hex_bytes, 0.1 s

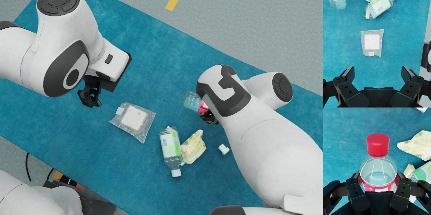R 148 918 327, -38 91 18, -41 1 -91, 58. L -146 733 310, 7 100 -5, -43 -2 -90, 85. Camera 1023, 0 94 33, 100 0 0

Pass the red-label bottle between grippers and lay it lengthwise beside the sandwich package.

78F8617E480E7FD80D83A87978784D80A84A807003
